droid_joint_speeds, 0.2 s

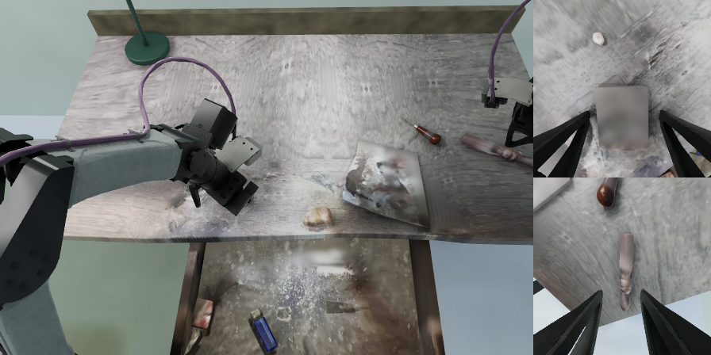R joints -8 139 128 -78 -5 -71, 473 -398 83, 3 8 -100, 90 -44 0, 47. L joints -26 115 70 -25 4 13, 377 150 14, 26 -21 -94, -64 -77 0, 89. Camera 19 29 672, 50 7 -86, 5 -100 -5

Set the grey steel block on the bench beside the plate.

[0.00, 0.00, 0.00, 0.00, 0.00, 0.00, 0.46, 0.02, -0.07, 0.00, 0.01, 0.02, 0.02, 0.00]
